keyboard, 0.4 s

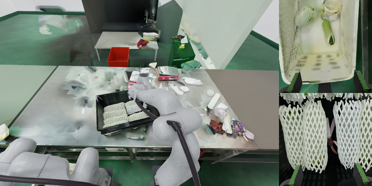R 12 876 652, -9 99 -4, -26 1 96, 86. L -779 1264 108, -15 99 2, 8 0 100, 88. Camera 1099, 2 74 67, 100 -2 0

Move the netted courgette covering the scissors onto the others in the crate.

R> a1 f53 s11 k8 l4 x5
